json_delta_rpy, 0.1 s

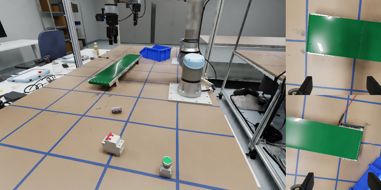R 495 -203 371, 10 -2 -100, 13 -99 3, 88. L 515 317 289, 2 6 -100, 7 -100 -5, 88. Camera 128 1239 458, 17 -85 -49, -98 -20 0

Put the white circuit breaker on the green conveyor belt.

{"left": {"position": {"x": 4.1, "y": 29.4, "z": -8.3}, "rotation": {"roll": -0.2, "pitch": 0.2, "yaw": -0.6}}}
